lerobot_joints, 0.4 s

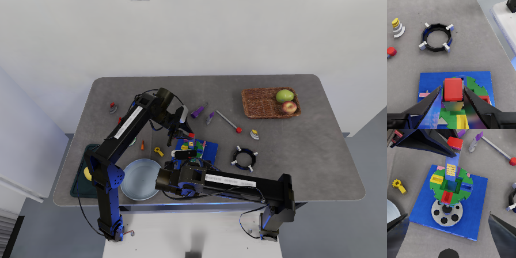R joints 78 96 97 -78 47 73, 196 -3 254, 72 0 -70, 0 -100 1, 84. L joints -29 113 116 -74 40 70, 321 -4 237, -14 -68 -72, -97 25 -5, 22. Camera -121 -34 986, 53 2 -85, -1 -100 -3
{"right_j1.pos": 78.5, "right_j2.pos": 96.1, "right_j3.pos": 96.7, "right_j4.pos": -78.0, "right_j5.pos": 46.9, "right_j6.pos": 72.6, "right_grip.pos": 99, "left_j1.pos": -28.9, "left_j2.pos": 113.0, "left_j3.pos": 116.0, "left_j4.pos": -74.4, "left_j5.pos": 40.2, "left_j6.pos": 70.0, "left_grip.pos": 26}

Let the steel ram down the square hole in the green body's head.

{"right_j1.pos": 78.5, "right_j2.pos": 96.1, "right_j3.pos": 96.7, "right_j4.pos": -78.0, "right_j5.pos": 46.9, "right_j6.pos": 72.6, "right_grip.pos": 100, "left_j1.pos": -30.0, "left_j2.pos": 111.2, "left_j3.pos": 113.8, "left_j4.pos": -74.5, "left_j5.pos": 43.0, "left_j6.pos": 69.3, "left_grip.pos": 0}
